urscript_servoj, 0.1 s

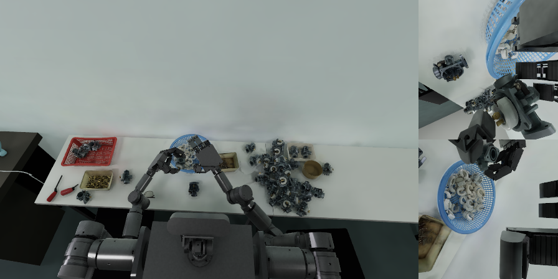R joints -85 113 -145 98 97 14 55, 494 59 302, 44 39 -81, -87 -5 -50, 96, tips -59 -41 149, -90 -151 147, -65 -169 144, -6 -90 64. L joints -85 -87 -91 92 -114 -30 -121, 493 165 183, -25 -88 -40, 96 -18 -22, 56, tips -57 75 134, -73 154 130, -33 138 122, -11 105 33. Camera -96 -32 1284, 57 3 -82, 4 -100 0
servoj([-1.4912, 1.9700, -2.5306, 1.7094, 1.6979, 0.2495, 0.9521]) # right
rq_move(57) # right
set_thumb([-0.059, -0.041, 0.149]) # right
set_index([-0.090, -0.151, 0.147]) # right
set_middle([-0.065, -0.169, 0.144]) # right
set_ring([-0.006, -0.090, 0.064]) # right
servoj([-1.4751, -1.5140, -1.5969, 1.6031, -1.9935, -0.5209, -2.1050]) # left
rq_move(144) # left
set_thumb([-0.057, 0.075, 0.134]) # left
set_index([-0.073, 0.154, 0.130]) # left
set_middle([-0.033, 0.138, 0.122]) # left
set_ring([-0.011, 0.105, 0.033]) # left

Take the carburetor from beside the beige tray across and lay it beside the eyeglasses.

rq_move(51) # right
set_index([-0.089, -0.150, 0.147]) # right
servoj([-1.5233, -1.3361, -1.6942, 1.5902, -1.9031, -0.7468, -1.9511]) # left
rq_move(183) # left
set_thumb([-0.058, 0.075, 0.134]) # left
set_ring([-0.011, 0.105, 0.032]) # left
